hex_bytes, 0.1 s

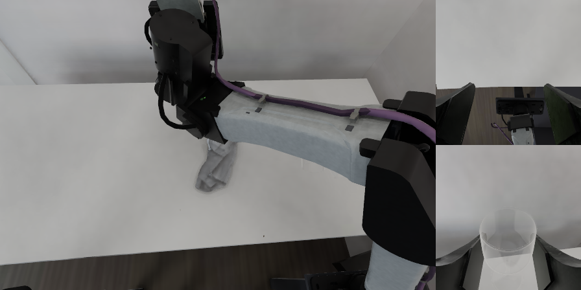R -26 299 429, 12 -6 99, 98 -12 -13, 57. L -371 264 198, -3 89 45, 100 0 7, 87. Camera 563, 3 88 48, 100 -4 0

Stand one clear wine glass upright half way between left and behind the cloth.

79079F7C37E281F85DD17800800800800800800000
